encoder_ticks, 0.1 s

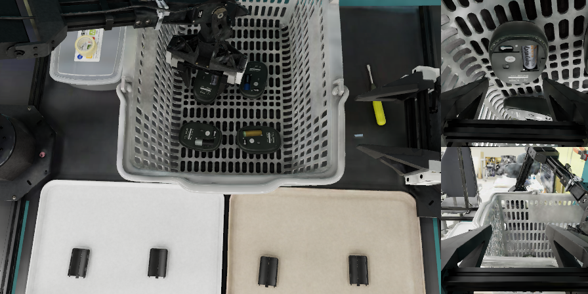R joints -1 -57 70 -1 -19 -1, 2 -185 311, 0 99 11, 100 0 3, 61. L joints 26 32 -6 -12 78 -45, 155 57 50, -28 11 -95, -26 -97 -3, 61. Camera -163 -14 797, 24 4 -97, 5 -100 -3
2039,1404,2843,2038,1827,2040,61,2343,2411,1978,1913,2930,1534,61

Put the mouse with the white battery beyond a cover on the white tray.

2039,1404,2843,2038,1827,2040,61,2343,2440,1964,1929,2924,1529,61
